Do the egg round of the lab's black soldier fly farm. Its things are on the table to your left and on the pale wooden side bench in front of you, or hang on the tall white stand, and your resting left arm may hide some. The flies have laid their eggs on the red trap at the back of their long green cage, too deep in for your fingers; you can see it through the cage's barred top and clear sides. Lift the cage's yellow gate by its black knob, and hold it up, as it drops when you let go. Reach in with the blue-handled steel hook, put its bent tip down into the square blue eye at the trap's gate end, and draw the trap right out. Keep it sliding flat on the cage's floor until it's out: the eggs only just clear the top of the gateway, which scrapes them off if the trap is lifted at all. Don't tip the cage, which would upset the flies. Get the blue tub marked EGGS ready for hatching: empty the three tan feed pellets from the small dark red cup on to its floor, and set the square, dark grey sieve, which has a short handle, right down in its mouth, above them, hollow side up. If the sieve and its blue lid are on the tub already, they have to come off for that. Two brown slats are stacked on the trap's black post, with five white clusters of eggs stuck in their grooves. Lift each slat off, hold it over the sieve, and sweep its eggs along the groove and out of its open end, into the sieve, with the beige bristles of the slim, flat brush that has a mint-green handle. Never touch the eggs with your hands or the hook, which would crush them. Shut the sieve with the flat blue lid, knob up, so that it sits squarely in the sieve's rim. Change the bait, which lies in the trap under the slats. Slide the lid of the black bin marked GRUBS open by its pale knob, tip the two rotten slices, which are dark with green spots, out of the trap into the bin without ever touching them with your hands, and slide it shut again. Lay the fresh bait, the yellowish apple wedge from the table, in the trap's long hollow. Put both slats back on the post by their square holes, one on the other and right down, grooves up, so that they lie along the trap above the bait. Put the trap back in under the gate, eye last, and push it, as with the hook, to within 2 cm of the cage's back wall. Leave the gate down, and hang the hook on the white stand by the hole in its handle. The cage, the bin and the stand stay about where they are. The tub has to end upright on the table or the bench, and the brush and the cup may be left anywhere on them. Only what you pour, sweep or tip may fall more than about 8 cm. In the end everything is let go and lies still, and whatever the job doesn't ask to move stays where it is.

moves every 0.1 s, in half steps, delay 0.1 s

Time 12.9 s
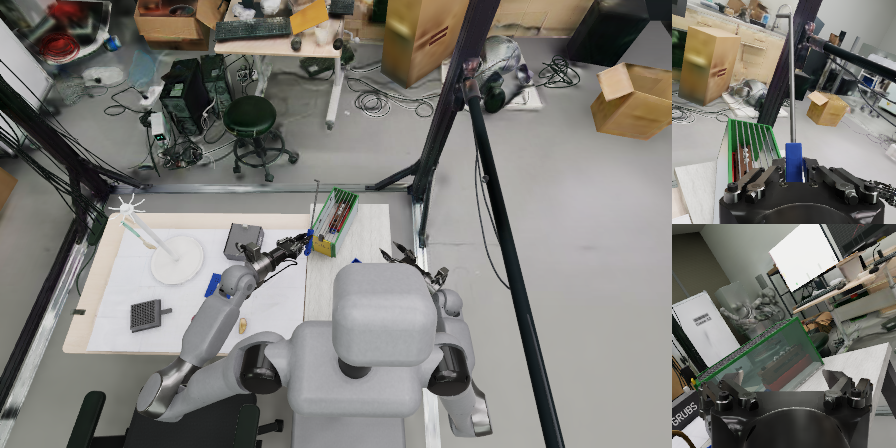C562 R529812393426496568553558562088e586801253 L473781386569531566573465441018e381769256

R302398519506438557500e467534664
R330392507507438550500e468516662
R360392497508442542500e471500654
R392404494506450532500e473488635
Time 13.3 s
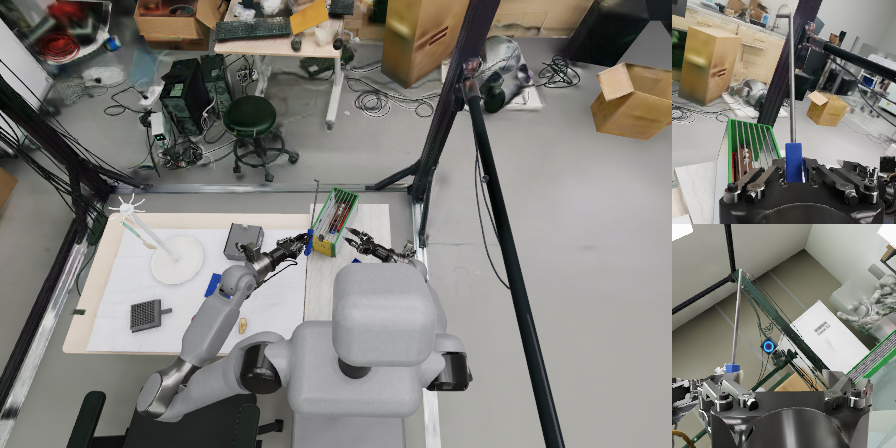C562 R493789394413461529498564577088e580806283 L473781386569531566573465441018e381769256

R422422492504458524500e477482609
R449440494503468516500e482482583
R471468498501482508500e489488549
R489490500499494503500e497494519
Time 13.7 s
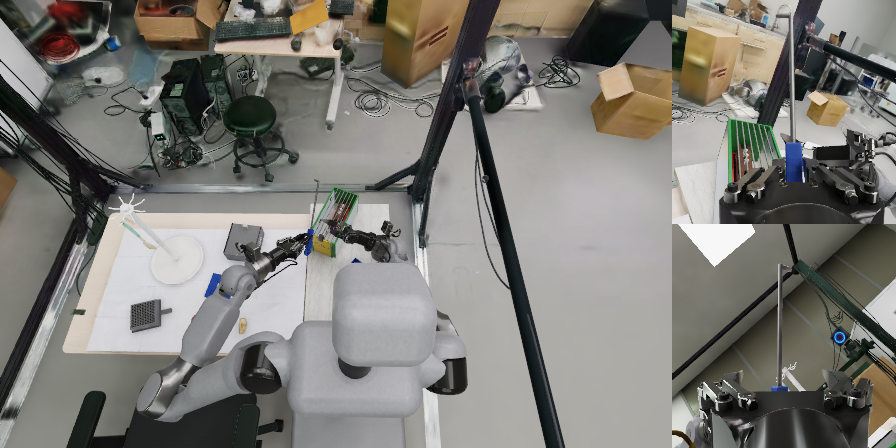C562 R482776392414450508472560575088e577803300 L473781386569530566573465441018e381769256

hold
hold
hold
hold
R496498500500500500460
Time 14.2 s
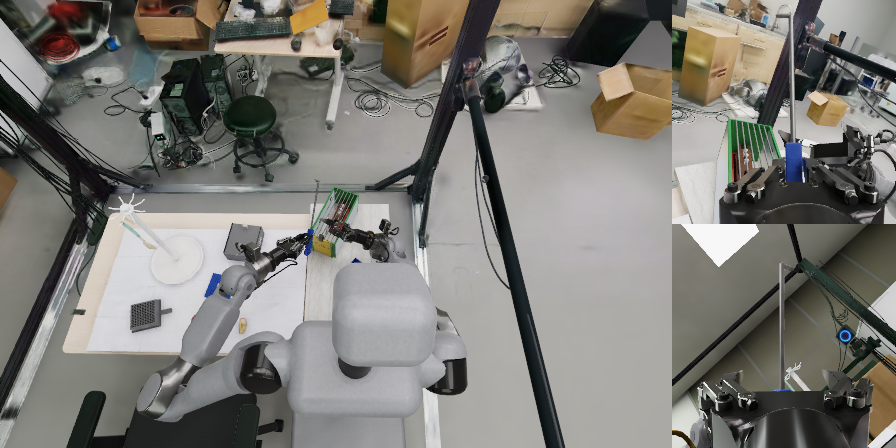C562 R481776392414449508471560575088e577803302 L473781386569530566573465441018e381769256

R492496501500500500460
R481488502500500500460e511492515
R471482500499500503472e512490517
R471482498500498500483
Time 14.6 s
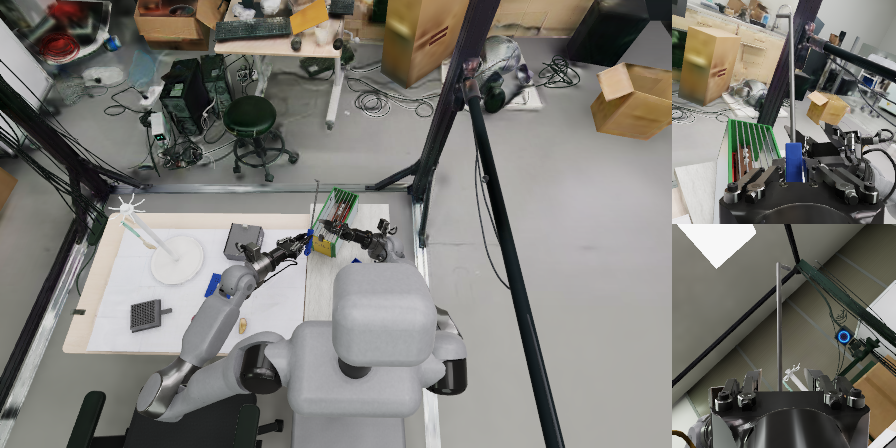C562 R478775393414449509471561574038e577802303 L473781386569530566573465441018e381769256

R475486498500498500492
R483484501
R482488499e508494512
R485490500e513490514
